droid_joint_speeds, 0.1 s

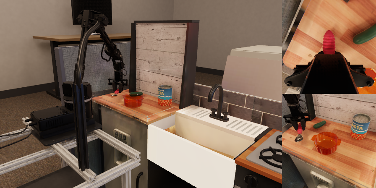R joints 30 23 17 0 52 -6, 286 171 38, -2 -1 -100, 60 -80 0, 21. Camera -329 -728 346, 62 73 -29, 76 -65 0

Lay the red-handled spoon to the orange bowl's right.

[0.01, -0.07, -0.01, 0.00, 0.02, 0.01, 0.82]
